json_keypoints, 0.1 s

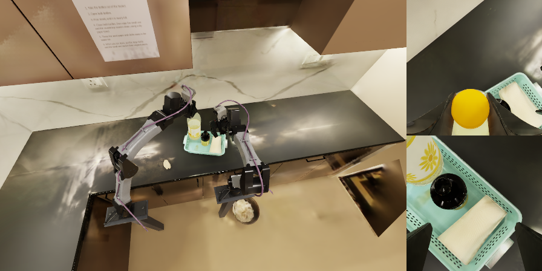R 331 -273 206, 73 35 -58, 42 -91 -1, 87. L 400 -146 330, 62 -72 -32, -76 -65 0, 31. Camera -233 -82 971, 57 -10 -82, -18 -98 0
{"right": {"points": [243.4, -315.1, 276.4, 308.8, -224.8, 206.8, 354.1, -321.7, 205.9]}, "left": {"points": [325.5, -59.8, 368.7, 380.4, -162.5, 330.3, 418.9, -129.3, 330.2]}}

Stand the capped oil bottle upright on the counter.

{"right": {"points": [243.3, -314.9, 276.7, 308.8, -224.8, 207.0, 353.9, -321.8, 206.2]}, "left": {"points": [323.4, -55.2, 381.2, 391.5, -148.4, 346.8, 406.5, -135.2, 346.7]}}
